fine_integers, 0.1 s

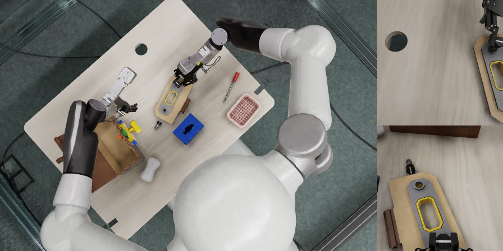R 390 -159 59, 3 81 -59, 100 -2 2, 18. L 463 28 104, 6 -40 -92, -98 -19 1, 69. Camera 182 -22 1421, 5 -4 -100, -67 -74 0
38967,-15911,5909,-16740,-16505,-8721,1756,46303,2773,10439,21851,-18049,4442,6893

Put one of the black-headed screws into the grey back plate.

38825,-15883,5234,-16754,-16494,-8671,0,46303,2770,10430,21843,-18061,4446,6920
